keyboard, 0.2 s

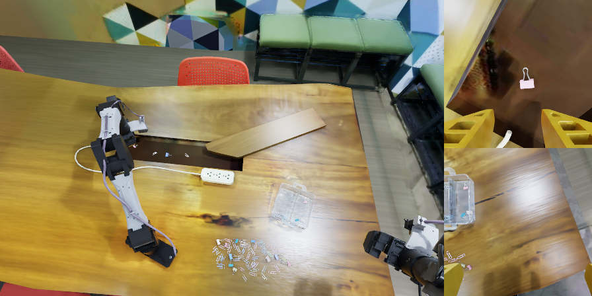R 446 657 86, 19 89 41, 89 1 -45, 94. L -441 927 610, -4 100 7, 48 8 -88, 36. Camera 968, 0 86 52, 100 0 0

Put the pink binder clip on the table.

L> x1
